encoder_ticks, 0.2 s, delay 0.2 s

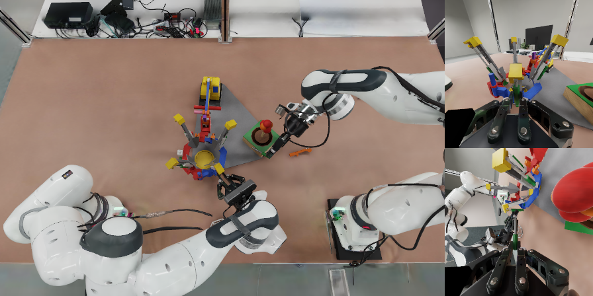R joints 27 -1 4 -147 63 107 -59, 203 -163 206, -61 62 -49, 37 -32 -87, 11. L joints 50 -58 -140 -94 18 93 -133, 138 28 118, 76 56 -33, 59 -81 -3, 14. Camera -83 20 1058, 34 0 -94, 0 -100 0
2350,2038,2092,379,2764,3270,1375,11,2612,1390,458,977,2248,3108,540,14

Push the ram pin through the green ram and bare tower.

2350,2038,2092,379,2764,3270,1375,0,2609,1363,459,996,2267,3083,539,0
